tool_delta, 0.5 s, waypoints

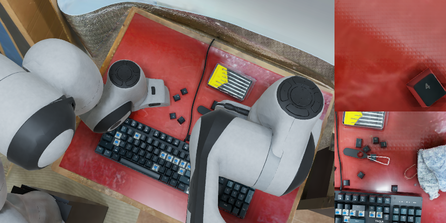R 185 863 165, -2 100 0, 94 2 -34, 78. L -94 1154 303, 0 100 0, 100 0 7, 28. Camera 1166, 0 97 24, 100 0 0

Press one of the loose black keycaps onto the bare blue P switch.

L498499497500500501501
